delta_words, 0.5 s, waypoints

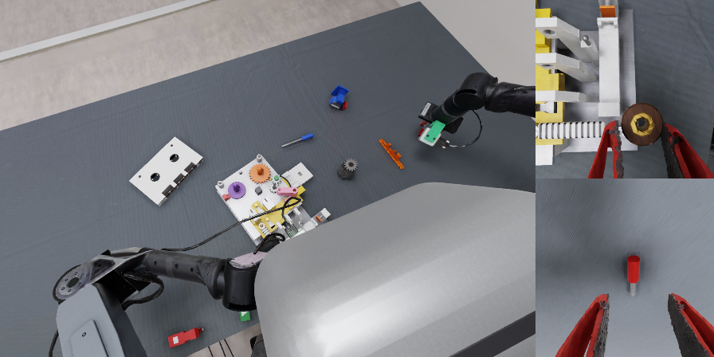R 517 710 467, 14 96 22, -85 0 53, 37. L 51 646 66, 41 87 28, 57 0 -82, 25. Camera 773, 0 93 38, 100 0 0

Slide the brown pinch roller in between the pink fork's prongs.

R right 0 open 1 L left 16 up 1 away 133 tipaway 1 ccw 21 tipleft 1 close 25
